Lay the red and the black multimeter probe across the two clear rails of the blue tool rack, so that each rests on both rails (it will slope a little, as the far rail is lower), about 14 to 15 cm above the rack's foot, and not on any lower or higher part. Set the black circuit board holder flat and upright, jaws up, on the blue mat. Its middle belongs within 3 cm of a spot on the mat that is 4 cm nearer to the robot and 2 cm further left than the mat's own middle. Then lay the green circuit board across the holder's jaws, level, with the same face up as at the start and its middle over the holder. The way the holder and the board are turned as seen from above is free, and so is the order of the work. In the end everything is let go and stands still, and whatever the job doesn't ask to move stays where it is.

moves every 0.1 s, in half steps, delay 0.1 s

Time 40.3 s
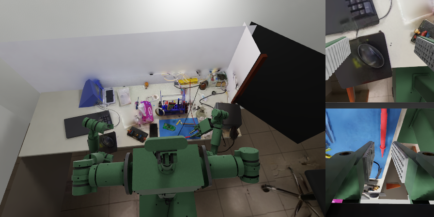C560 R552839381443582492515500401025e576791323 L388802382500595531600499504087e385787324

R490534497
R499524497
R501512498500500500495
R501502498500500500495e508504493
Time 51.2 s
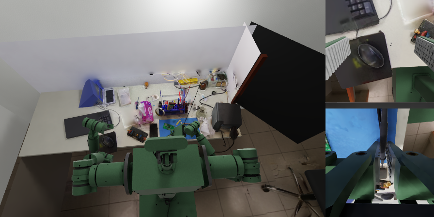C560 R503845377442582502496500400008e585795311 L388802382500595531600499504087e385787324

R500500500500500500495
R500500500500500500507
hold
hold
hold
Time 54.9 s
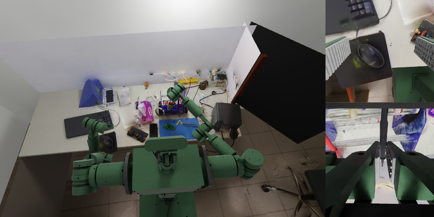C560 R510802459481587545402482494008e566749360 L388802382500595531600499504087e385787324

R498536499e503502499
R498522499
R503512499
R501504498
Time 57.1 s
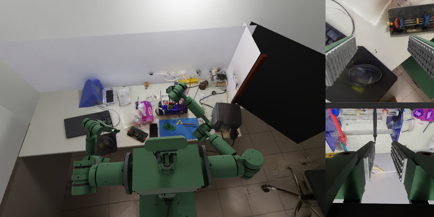C560 R510779447479586547402485485025e568749361 L405808383523593529579499439072e379789318

R503484380492462493513 L561524502502572497490
R501492379490460492508 L560522504503572495494
R501508384490456490513 L561524502503570495490
R501524388489452487510 L561524502503570495495e499478538
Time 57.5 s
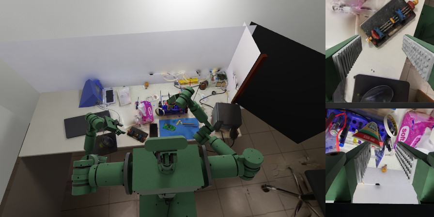C560 R511775423473589535409488460037e568754359 L418813384537591516539499408059e374786319

R499554412487450482514 L560526504500572496491
R498578435487448479510 L560528504498572495494
R499598461486452476513 L555536503498566495491
R500612484487456474509 L554544502500562496495
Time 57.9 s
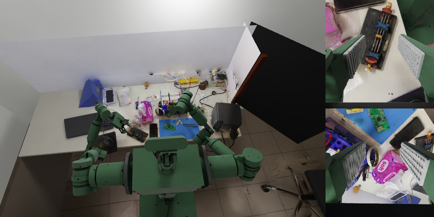C560 R510789402477596513434494425052e568759356 L433821384544589489477500403047e375779331

R501618498490460474512 L534540501499538497500
R499620506491464475509 L515532502498514499500
R501618507494470478509 L506518501500508500500
R502616505498476483506
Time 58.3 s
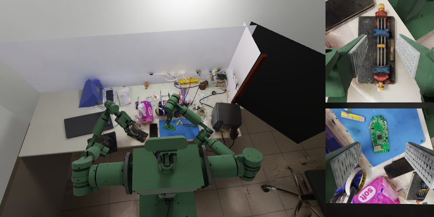C560 R510816402493600501459498409064e567758355 L439829384541588478453500412043e379776337

R502584501499488490505
R502550497497496496500
R501524498
R501506498
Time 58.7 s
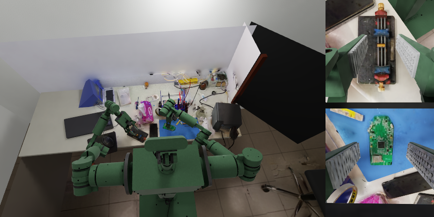C560 R510832403499600500467500406067e564759353 L439829385541589478453500412043e379775338

hold
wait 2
R500522504
R499546506501500498500
R500560504
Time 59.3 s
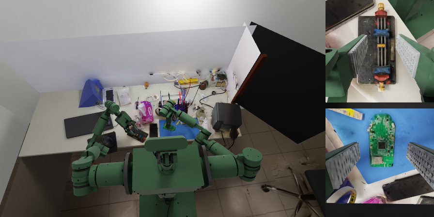C560 R509836403500600500467500406067e563759352 L439829385541589478453500412043e379775338

R501570503
R502552501
R501530498
R501514498500500500495
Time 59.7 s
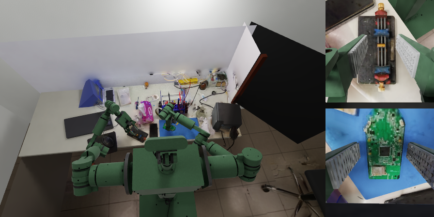C560 R509848404500600500467500406067e561760350 L439829385541589478453500412043e379775338

R501502498500500500495
R500500500500500500495
R500500500500500500495
R500500500500500500495
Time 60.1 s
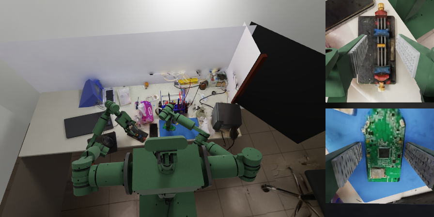C560 R509849404500600500467500406061e561760350 L439829385541589478453500412043e379775338

R500500500500500500495
R500500500500500500495
R500500500500500500495
R500500500500500500495
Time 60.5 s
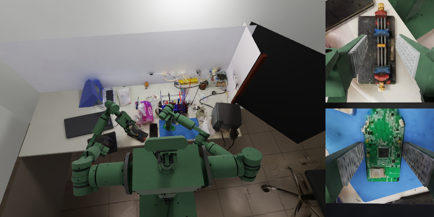C560 R509849404500600500467500405056e561760350 L439829385541589478453500412043e379775338

R502500501500500500507
R502500501
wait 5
R500480500 L503520499
R502460501 L505540498500498500500
R538444494502492501500 L505554496
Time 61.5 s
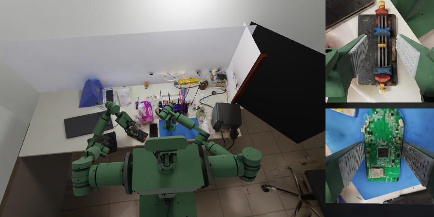C560 R510846404500600500467500405055e563761350 L440832385541589478453500412043e380776337

R578434484502486501500 L505562496
R607466480500480500500 L502546497
R626494476500476500500 L499528497
R631500475500476500500 L501512498498498499460
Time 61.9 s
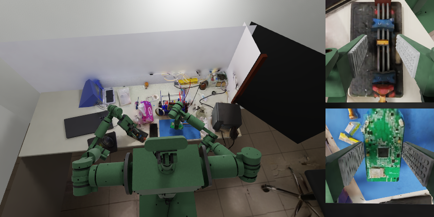C560 R529835400500600501481501402055e579771350 L440843384541589478453500411043e380779334

R631500475500476500500 L501502498500498500460
R626500474500476500500 L500500500500500500471
R624500475500476500500 L498500499500500500483
R589500483500484500500 L500500500500500500483
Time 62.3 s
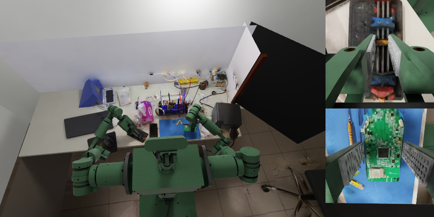C560 R557835394500600501500501400055e601781345 L440844384542588479454500411019e380779334

R554500489500492500500e531512481 L500502500500500500483
R524500493e510508487
R504500497
hold
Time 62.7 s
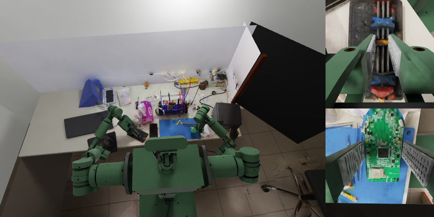C560 R567835392500600501506501400055e609783342 L440844384541588479454500411019e380779334

hold
L500480500
L500460500
L537442503500492500490
L574430502500486500490
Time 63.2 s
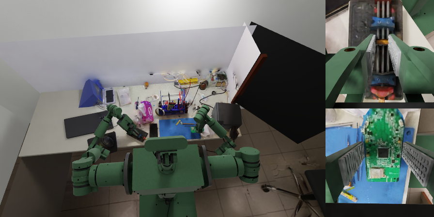C560 R567835392500600501506501400055e609783342 L442838384541589479455500411019e382779335

L606460502501482498490
L626492504501478498490
L631498500500478500490
L633498499500478500490
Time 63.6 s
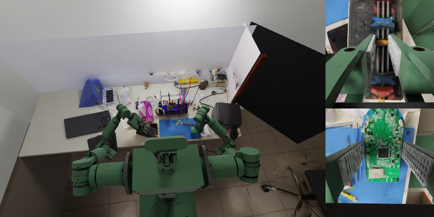C560 R567835392500600501506501400055e609783342 L466831385544589486470500405019e394780336

L633498499501478498490
L632498501501478498490
L632498498500478500490
L632496498500476500490
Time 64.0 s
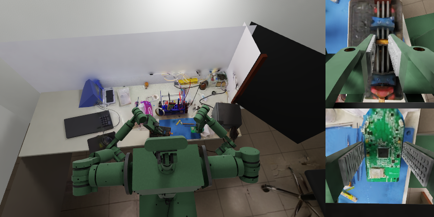C560 R567835392500600501506501400055e609783342 L495831386546589495488500401019e413781335

L628502500499478497490
L622508499499480497490
L574520498500488500490
L533530498500496500490
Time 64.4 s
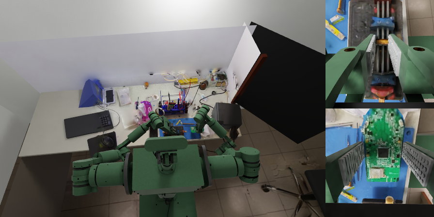C560 R567835392500600501506501400055e609783342 L521833386547588502505500400019e429777333

L512520500
L501502498
L500498500
hold
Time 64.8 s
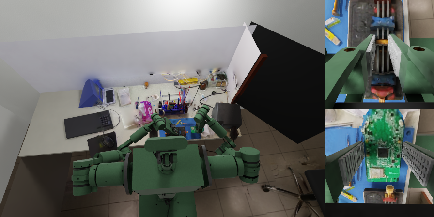C560 R567835392500600501506501400055e609783342 L524836386547588503506500400019e431777332

hold
L503516499
L503532499
L500532500
L500526500
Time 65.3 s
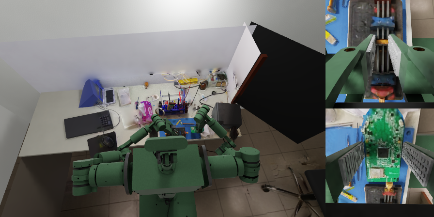C560 R567835392500600501506501400055e609783342 L524841386547588503506500400019e431778331

L498514499502500501506
hold
L500500500500500500524e491496511
L500500500500500500524e490496513
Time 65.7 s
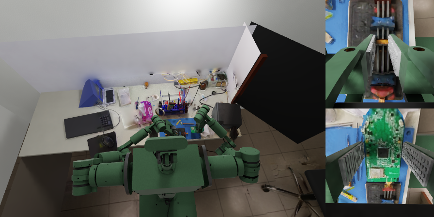C560 R567835392500600501506501400055e609783342 L524843386547588503506501400021e431778331

L497500501500500500518
hold
hold
hold
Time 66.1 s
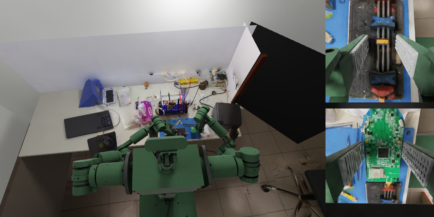C560 R567835392500600501506501400055e609783342 L524843386547588503506500400041e430778332

hold
hold
hold
hold
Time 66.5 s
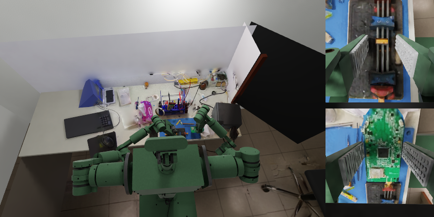C560 R567835392500600501506501400055e609783342 L524843386547588503506500400041e429778332

L500482500
L500464500
R485498498 L487430499500500500505
R468498496 L473400499500500500505
R432496490 L437414497502500501516
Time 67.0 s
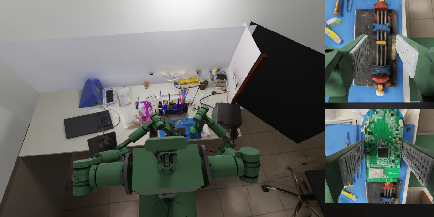C560 R565835392500600501506501400055e607783342 L522831385546588503506500400042e428777334

R402492487499502502500 L403434494502500501514
R389490486 L389450493500500500522
R383492483 L385458493501500498515
R389500486 L389460491501500498522
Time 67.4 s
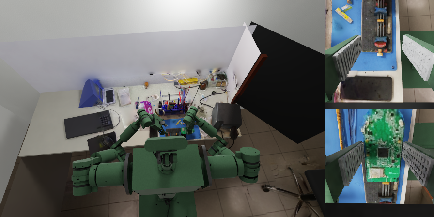C560 R544833389500600500505500400055e593781344 L500816383546589503506500400063e418780335

R394508489e415478496 L393464491500500500515
R427510491e438484493 L425474495500500500514
R456508494 L457484499500500500507
R480504498 L479494500500500500505
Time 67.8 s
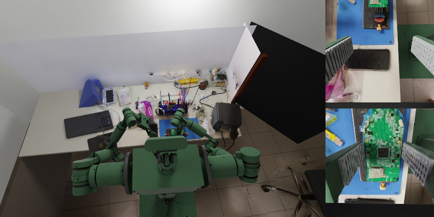C560 R524835387499600500505500400055e579778344 L481810382547588503506500400082e408782334

L496498500
hold
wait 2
R500518500498502499500
R499534502498504499500
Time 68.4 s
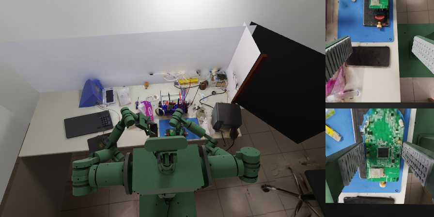C560 R523836387499600500505500400055e577777343 L479809382547588503506500400083e407782334

R500532500
R501526498
R501514498
R501504498
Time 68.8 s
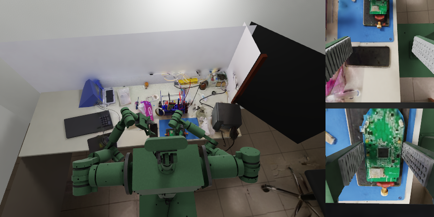C560 R523842387500600500503500400055e578778342 L479809382547588503506500400083e407782334

R500502500500500500520
R500500500500500500520
R500500500500500500515
R500500500500500500505
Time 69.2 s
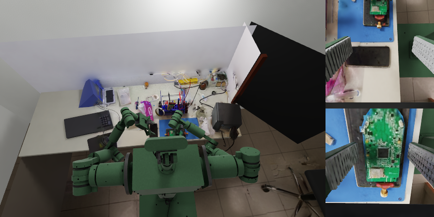C560 R523842387500600500503500400071e578778342 L479809382547588503506500400083e407782334

hold
hold
R500478500
R500458500
R512420502
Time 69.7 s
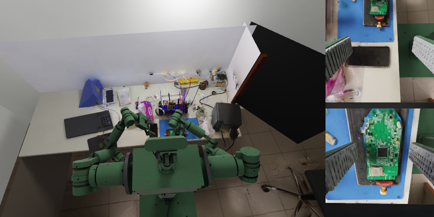C560 R523840386500600499503499400073e578778342 L479809382547588503506500400083e407782334

R528386504
R553392507500500500510
R577404509500500500510
R561436509502500501511
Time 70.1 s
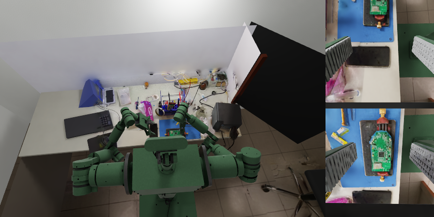C560 R531820387501600499504499400074e578773348 L479809382547588503506500400083e407782334

R538464505502500501506
R520482502e500500500
R502496501e493502496
hold
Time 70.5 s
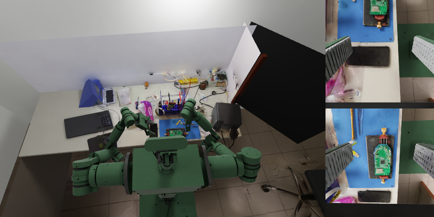C560 R540810388500600500504500400083e581772351 L479809382547588503506500400083e407782334

hold
hold
hold
hold
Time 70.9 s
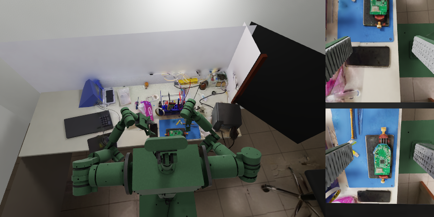C560 R540810388500600499504499400083e580772351 L479809382547588503506500400083e407782334

hold
hold
hold
hold
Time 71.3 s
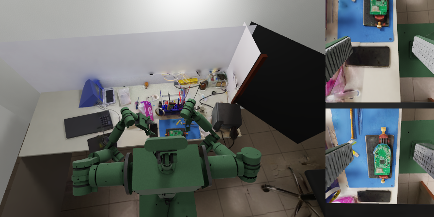C560 R540810388500600499504499400083e580772351 L479809382547588503506500400083e407782334

hold
hold
hold
hold
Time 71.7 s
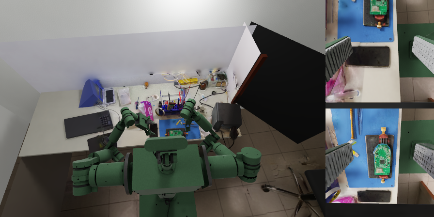C560 R540810388500600499504499400083e580772351 L479809382547588503506500400083e407782334

done
